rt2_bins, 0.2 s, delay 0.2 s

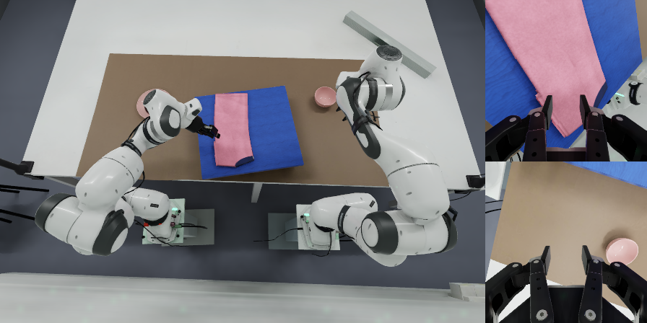R 385 -415 301, 0 0 -100, 90 43 0, 47. L 321 127 184, -3 -58 -81, -28 -78 57, 38. Camera -146 -24 1179, 33 2 -94, 4 -100 0

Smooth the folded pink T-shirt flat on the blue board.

0 128 128 128 128 128 128 119 119 116 128 145 120 104 129
